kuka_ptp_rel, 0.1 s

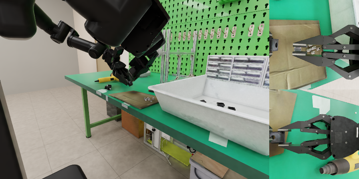R joints -31 -42 52 -101 -9 24 49, 455 -62 105, 14 70 -70, 98 -2 18, 7. L joints -52 37 -83 -84 31 10 -32, 468 -5 74, 12 -76 -63, -99 -1 -17, 24. Camera -11 -660 255, 60 75 -27, 78 -63 0

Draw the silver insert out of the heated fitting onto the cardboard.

R: PTP_REL {A1 -3.43, A2 0.16, A3 4.10, A4 -1.54, A5 4.18, A6 7.89, A7 3.46}
R: GRIP(0.0)
L: GRIP(0.0)
